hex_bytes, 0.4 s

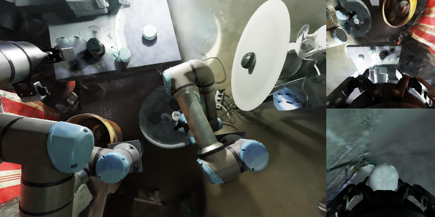R 140 1318 35, -2 99 -10, -75 -8 -65, 87. L -309 468 212, -7 87 49, -99 0 -14, 87. Camera 1369, 0 99 12, 100 0 0

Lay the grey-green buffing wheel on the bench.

82B7FC80E800800800001800800800800800800004
